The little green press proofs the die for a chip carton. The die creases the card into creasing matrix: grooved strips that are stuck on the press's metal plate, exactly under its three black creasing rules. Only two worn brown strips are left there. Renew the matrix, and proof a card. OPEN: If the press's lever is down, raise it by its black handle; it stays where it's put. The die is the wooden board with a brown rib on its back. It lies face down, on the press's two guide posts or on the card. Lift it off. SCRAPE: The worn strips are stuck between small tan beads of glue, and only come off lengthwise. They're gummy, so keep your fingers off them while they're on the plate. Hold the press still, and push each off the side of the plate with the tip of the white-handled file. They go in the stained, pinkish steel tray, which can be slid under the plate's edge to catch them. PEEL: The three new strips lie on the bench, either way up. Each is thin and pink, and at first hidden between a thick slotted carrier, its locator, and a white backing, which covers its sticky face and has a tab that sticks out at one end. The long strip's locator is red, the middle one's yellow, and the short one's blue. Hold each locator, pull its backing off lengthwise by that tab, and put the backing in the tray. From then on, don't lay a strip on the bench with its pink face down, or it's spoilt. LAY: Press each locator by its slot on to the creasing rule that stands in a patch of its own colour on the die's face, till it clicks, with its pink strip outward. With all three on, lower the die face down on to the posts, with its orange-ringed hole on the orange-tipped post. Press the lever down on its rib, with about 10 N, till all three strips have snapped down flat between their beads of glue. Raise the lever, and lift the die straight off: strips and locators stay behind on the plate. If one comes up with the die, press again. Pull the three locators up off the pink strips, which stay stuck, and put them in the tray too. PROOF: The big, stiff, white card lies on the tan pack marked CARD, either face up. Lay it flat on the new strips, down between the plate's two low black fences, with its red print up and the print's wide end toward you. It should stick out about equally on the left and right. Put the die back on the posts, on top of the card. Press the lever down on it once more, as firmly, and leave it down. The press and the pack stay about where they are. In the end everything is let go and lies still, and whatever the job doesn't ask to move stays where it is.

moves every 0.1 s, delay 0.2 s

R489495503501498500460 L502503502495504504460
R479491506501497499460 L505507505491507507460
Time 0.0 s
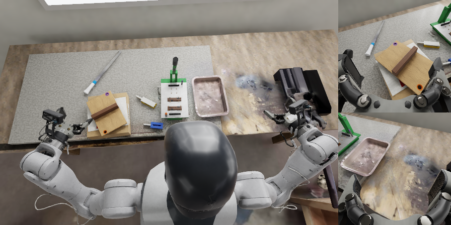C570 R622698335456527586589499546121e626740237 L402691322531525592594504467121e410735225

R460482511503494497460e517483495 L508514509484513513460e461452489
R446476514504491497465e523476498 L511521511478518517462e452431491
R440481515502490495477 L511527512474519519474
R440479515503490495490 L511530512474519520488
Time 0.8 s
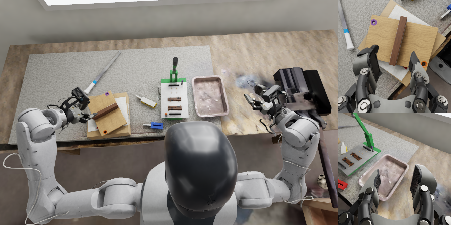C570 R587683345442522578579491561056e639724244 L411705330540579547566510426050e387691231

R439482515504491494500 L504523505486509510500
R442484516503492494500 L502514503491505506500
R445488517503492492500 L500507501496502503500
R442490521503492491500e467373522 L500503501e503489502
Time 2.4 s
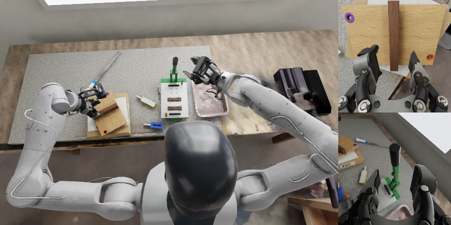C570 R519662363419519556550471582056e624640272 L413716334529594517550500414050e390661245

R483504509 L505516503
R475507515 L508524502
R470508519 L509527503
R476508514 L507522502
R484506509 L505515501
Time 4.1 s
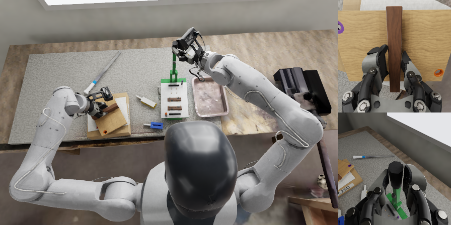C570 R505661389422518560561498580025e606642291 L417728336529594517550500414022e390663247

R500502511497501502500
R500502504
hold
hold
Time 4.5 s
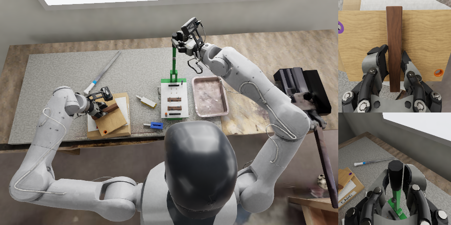C570 R505662397423518561563508577025e602646296 L417728336529594517550500414022e390663247

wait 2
R501500500500500500525 L500490500
R501500500500500500525 L500479500
R501500500500500500516 L495473501501497500490
L489474500501495501490
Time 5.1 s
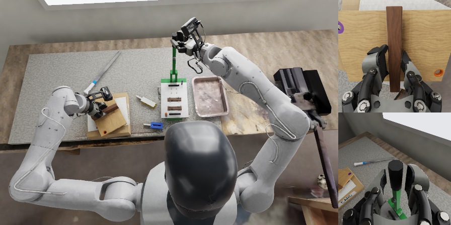C570 R505662397423518561563508577040e602646296 L417726335529594516550499414022e390663247

R511498492 L475482498501488502490
R521495484 L463488496502482503490
R537500476498504498491 L449492492502476504490
R547509470496507496491 L440492491502471504490
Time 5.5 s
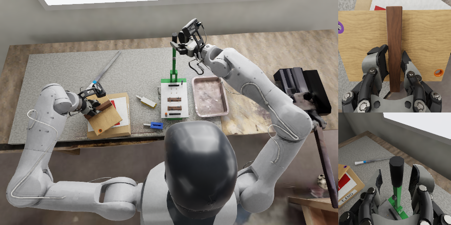C570 R507662395422519560562508578049e605645294 L409718334524595520561501421022e389663244

R551522468493511493494 L437497491503469502490
R552532469490514491500 L437501492503469500490
R549537469489514491500 L439508493503468497490
R549537471490514491500 L438510494504468496490
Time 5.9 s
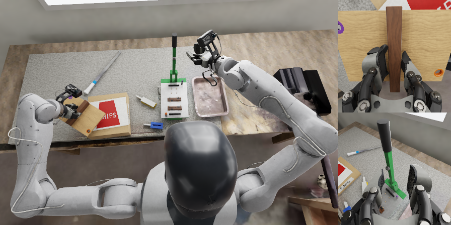C570 R526670384433531568573509568041e619643282 L384717329508596528589506454022e386675236

R547541474489513492500e524510476 L446518494504472495490
R545544477489513493500e521513482 L453523494503475496490
R543549481488513494500 L473537496501486497490
R541552484488513494500 L487545499501494499490
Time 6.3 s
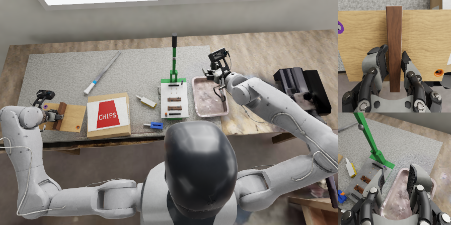C570 R547687374454550573587507549041e629645271 L360723326499594533600502496022e386684234

R539554487488512494500 L497546499
R537556488488511494500 L500537499e500499495
R538557489488512494500 L501523500e499491496
R538560488487512495500 L500515498
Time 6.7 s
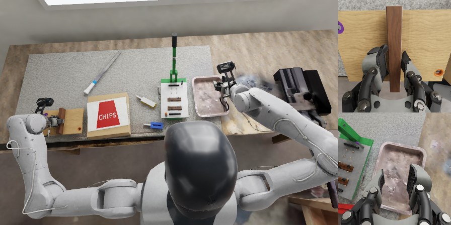C570 R564709368473566570595506531041e633649268 L354740326498594535600500506022e386691233

R534554489488511496500e504514510 L500506501
R531548491489510496500e503514511
R521533494493506497500
R514521496496504498500
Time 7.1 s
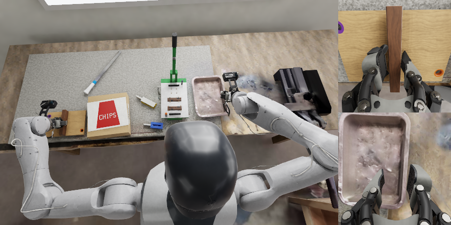C570 R579731364490579561599502514041e634652271 L355745325498594534600500506022e386689232

R506509499498502499500
R502503500
hold
hold
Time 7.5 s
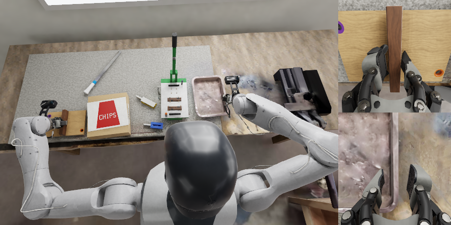C570 R583738363495582557600500509041e634654273 L355745326498594534600500506022e386689232

hold
R500507505 L500500500500500500524
R500514510 L500499500500500500524
R499521513 L500499499499500500517
R498524514
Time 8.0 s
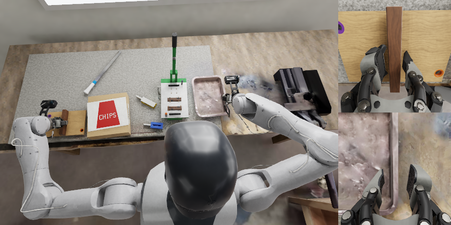C570 R583740365495582557600500509041e634655275 L355745326498594534600500506034e386689232

R499519510 L500492496
R500513507 L500483492
R499505505500500500460 L502477499502502501492
R499502502500500500460 L503478506502504503492
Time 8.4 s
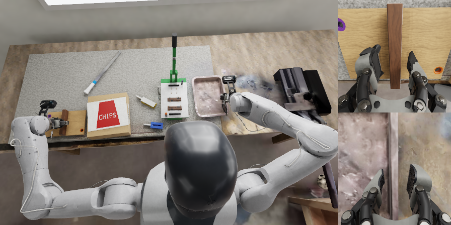C570 R583748369495582557600500509041e631657281 L354743324498594533600500506044e386688232

R499499500501500500473 L505483521502509507495e498470510
R500500500501500500485 L506486534502514510500e499453519
R501500500500500500485 L508489547501519514500
R501500500500500500485 L510488557502522517500
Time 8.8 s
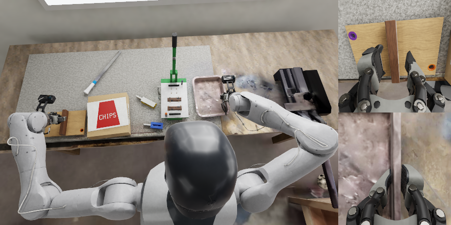C570 R583749370495582557600500509016e630657282 L356734331495593538600507496037e386682235

L516493560501522515500e520450554
L520500559501520512500e524465557
L525511554501516506500
L533520551500513500500
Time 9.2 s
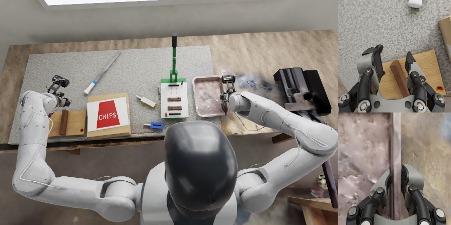C570 R583749370495582557600500509016e631657282 L362729356490589545590527467037e391663253

L534526541499508495500
L533527533499504492500
L521522520499501494500
L514515512499501496500
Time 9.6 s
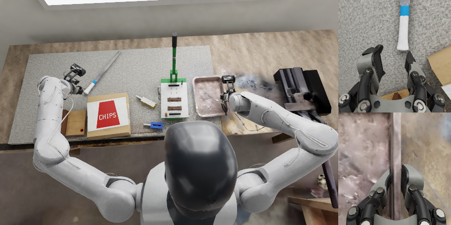C570 R583749370495582557600500509016e631657282 L376736377500588548584526453037e400662273

L505506505
L500502502
hold
hold
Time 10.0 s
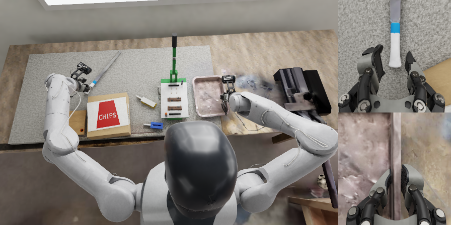C570 R583748370495582557600500509016e631657282 L381741381505588547585521452037e404666280

hold
R490500499500501500490 L502508503
R480500498500502500490 L504516507
R469500497500502500490 L504523510
R465501496499502500490 L503525511500499501500
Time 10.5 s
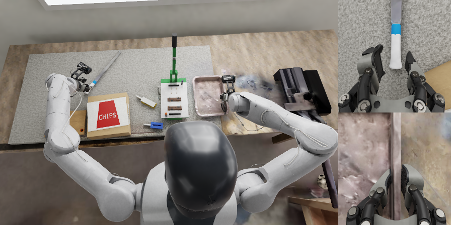C570 R582748370496582557600500507016e630658283 L381743382506588547585521452037e405667281

R468502496 L502520508
R473502496500500500490 L501514506
R485502497 L499506503500500500473
R491502497e491491503 L499503500500500500473
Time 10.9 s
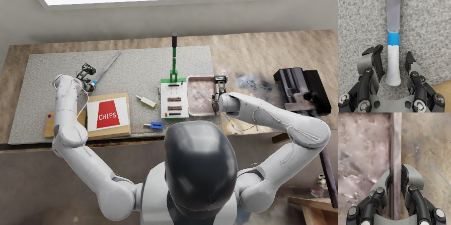C570 R571748369499582558600499502016e625657288 L382751386505588548585521452037e408673286

R496502498e492491501 L499501499500500500484
R498500499 L499501499500500500484
R498501499 L499501499500500500484
R498501499
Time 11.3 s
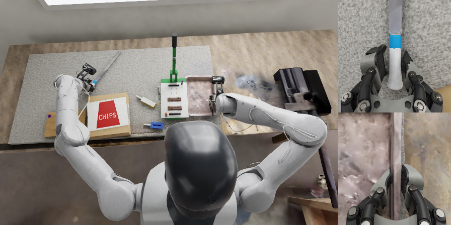C570 R568748369499582558600500502016e622656290 L382752387505588548585521452027e409674287

R498501499
R498501499
R498501499
R498501499
R499501499
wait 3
R499501499499500501521 L500490500497500502490
R499500499499500501521 L500479501494500503490
R500499501501500500516 L506470505495499503490
R501498502e495492500 L510468506497498503490
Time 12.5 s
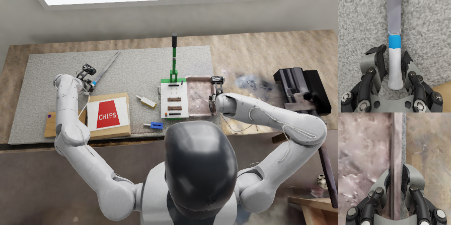C570 R568749368498583556600500503026e622655290 L382750386504590544585520451027e410673288

R501489495e497485492 L525472501498494502490
R501476489 L538476496499491501490
R500467492504495504465 L555476489498490499490
R502464496507491509465 L562475486498487500490
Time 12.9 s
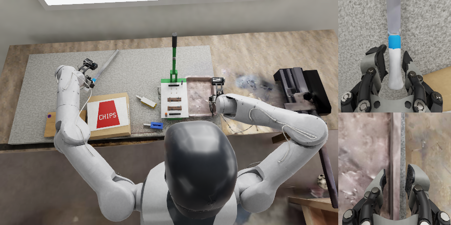C570 R568747366499583556600500503035e622653288 L388741385496593537588521457026e412666288

R507463505511487515479 L567478486498487500490
R507463511514483520500 L567482486497487500490
R508466512514481521500 L555487489498490500490
R505467513514479520500 L544489493499493501490
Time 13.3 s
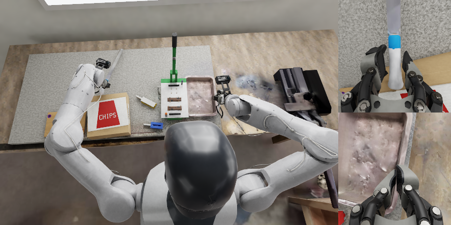C570 R567734364474574562596514523000e632653275 L411735378487594531595520477026e412655283

R492482509510476509500 L527493496499495501490
R479497505507473499500 L519496499500498500490
R460515497504469488500 L508502500
R451528494503468480500 L505507502
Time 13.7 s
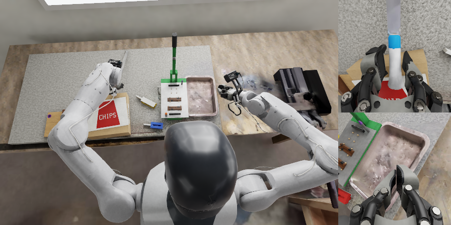C570 R564725367438557555576526559000e639660269 L426733374483595526597521486026e417650285

R445530491503468478500 L503509503
R447529492503469479500e451491547 L503508502
R456526493502477485500e460500537 L502503502
R463523496501485491500 L502500502
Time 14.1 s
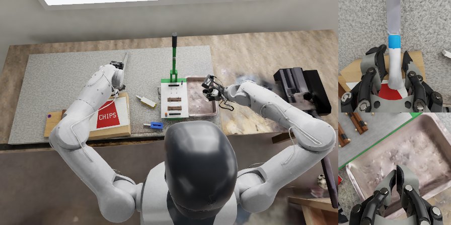C570 R546735363436572528545506589000e624654286 L427736374483595526597521487026e418651286

R476518498500492496500 L502500501
R483512501 L502500501
R488505502 L502500501
R488500501 L502500501
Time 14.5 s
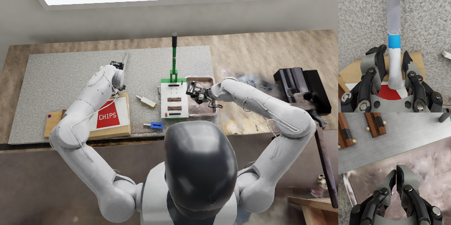C570 R533744361441579516528501596000e612654297 L427737374483595526597521487026e418651286

R492497502 L502500501
R496498502
R498497503
R498497502
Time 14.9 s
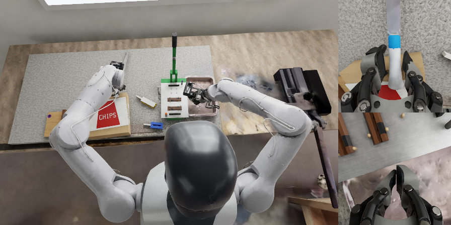C570 R530746361442579516528501596000e610655298 L427737375483595527597521487026e418651286

R498497502
R498497502
R498497502
R498497502
R498497502
R499498502
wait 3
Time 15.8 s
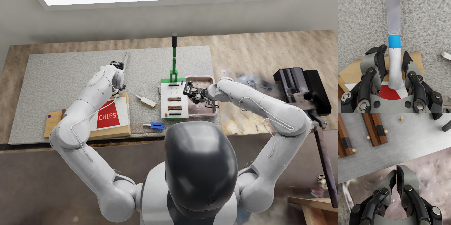C570 R530745361441579517528500596000e610655298 L428737375483595527597521487026e418651286

L500500500500499500514
L500500500500499500512
L499499501500500500509
L498498501
L499503511499498497500
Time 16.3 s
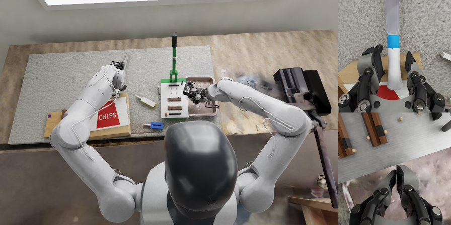C570 R530745361441579517528500596000e610655298 L428737374484595526597520487037e418652287

L499507521498497493500
L498511528497496491500
L497513531496494490500
L498512527497495491500
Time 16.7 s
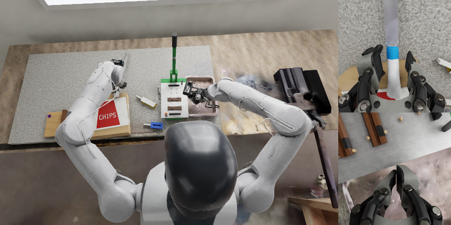C570 R530745361441579517528500596000e610655298 L429739380490597524599513489037e421656291

L497510522498496493500
L496504512499497497500
L497501504
L498498501
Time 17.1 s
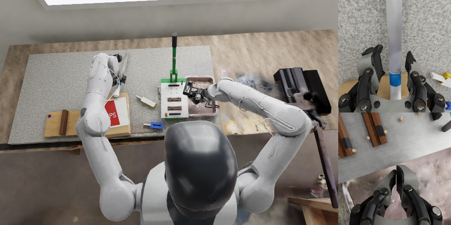C570 R530745361441579517528500596000e610655298 L429744389501598519600500494037e430669300

L498498501
L498498500
L498498500
L498498500
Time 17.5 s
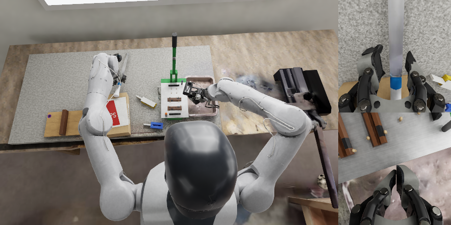C570 R530745361441579517528500596000e610655298 L429744390501598519600500495037e431670300

L497497501
L497497501
L497497501
L498498500
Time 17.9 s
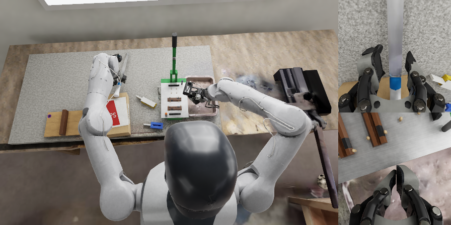C570 R530745361441579517528500596000e610655298 L429744390501598519600500495037e431670300

L498498500
L497497501
L497497501
L497497501
L497497501
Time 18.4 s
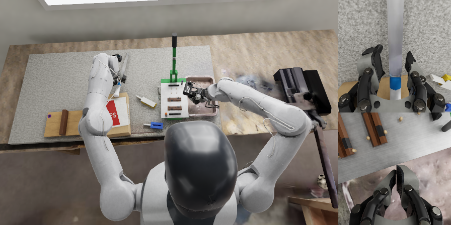C570 R530745361441579517528500596000e610655298 L429744390501598519600500495037e431670300

L497497501501500501472
L498497500501500500472
L497497501501500500483
L496496501501499501488
L497496501501499501489
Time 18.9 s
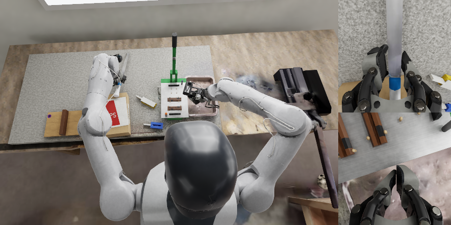C570 R530745361441579517528500596000e610655298 L429744390502598519600500494021e430670300

L497496501500500501488
L496497502
L497497502
L497497501
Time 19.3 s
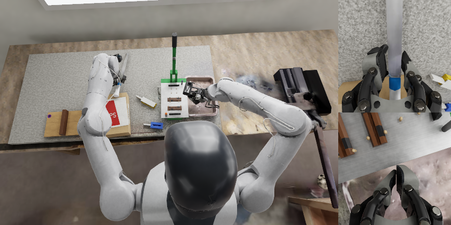C570 R530745361441579517528500596000e610655298 L429744390501598519600500494021e430670300

L497497501
L497497501
L498497501
L498497501
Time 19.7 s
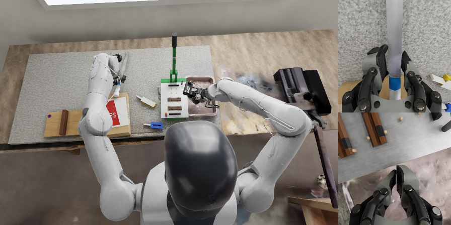C570 R530745361441579517528500596000e610655298 L429744390501598519600500494021e431670300

L498498500
L498498500
L498498501
L498499501
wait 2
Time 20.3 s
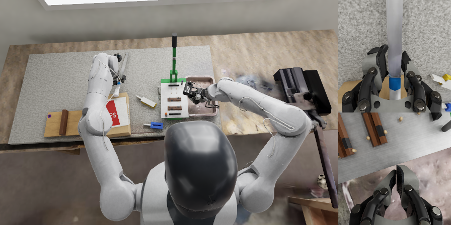C570 R530745361441579517528500596000e610655298 L428744390501598519600500495021e431670300

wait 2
L499491500
L499482500
L500478497502503501490
L500479494503507502490
L501485487503512503490
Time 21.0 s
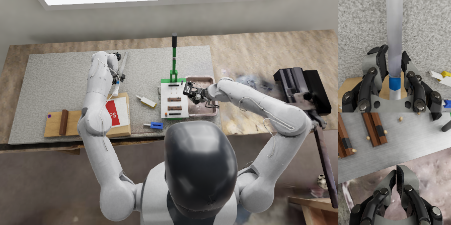C570 R530745361441579517528500596000e610655298 L428740390500598519600501494021e430667299

L502489483505515505490
L503489471507524508490
L504487463509532510490
L505486459509534510490
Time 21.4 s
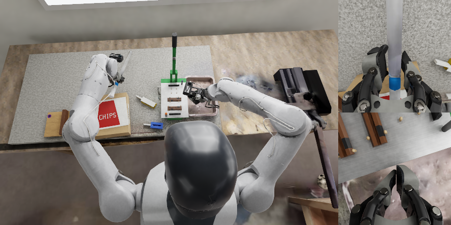C570 R530745361441579517528500596000e610655298 L429735384498597526596509474021e421658291

L506486458509534510490
L506487458509534510490
L507488459510534510490
L507489459510534510490
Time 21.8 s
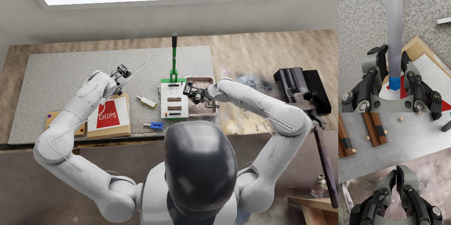C570 R530745361441579517528500596000e610655298 L430730368499592540568530433021e407649272

L507489459510534510490
L506490465509529509490
L506492471508525507490
L505493481506517504490
